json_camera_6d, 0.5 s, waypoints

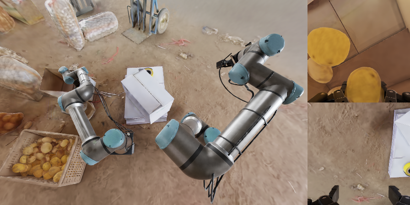R 429 -213 755, 1 -2 100, -100 0 1, 87. L -802 -156 1449, 20 50 84, 53 -78 34, 58. Camera 1299, -2 -45 -89
{"right": {"position": [0.429, -0.213, 0.755], "rotation": [-0.003, 1.000, 0.021, -1.000, -0.003, 0.013], "gripper": 0.087}, "left": {"position": [-0.802, -0.156, 1.449], "rotation": [-0.824, -0.375, 0.425, 0.529, -0.778, 0.339], "gripper": 0.058}}

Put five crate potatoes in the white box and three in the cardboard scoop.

{"right": {"position": [0.429, -0.213, 0.755], "rotation": [-0.003, 1.000, 0.021, -1.000, -0.003, 0.013], "gripper": 0.087}, "left": {"position": [-0.799, -0.149, 1.463], "rotation": [-0.831, -0.365, 0.419, 0.519, -0.780, 0.350], "gripper": 0.018}}
